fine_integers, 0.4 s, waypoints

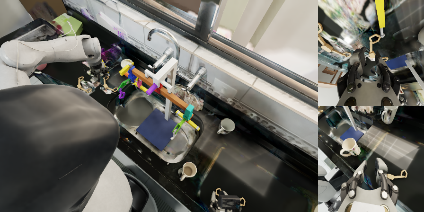R 305 -357 114, 67 54 -51, 58 -81 -9, 24. L 436 489 47, -2 0 -100, 78 -62 -2, 24. Camera 149 -174 931, 35 28 -89, 62 -78 0
30493,-35674,11406,-23404,-6874,-12890,2433,43584,48900,4677,-28191,-13618,263,2431

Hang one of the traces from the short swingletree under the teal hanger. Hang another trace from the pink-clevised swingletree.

30675,-38185,10215,-26059,-4582,-10880,2408,43605,48861,4678,-28242,-13665,256,2358
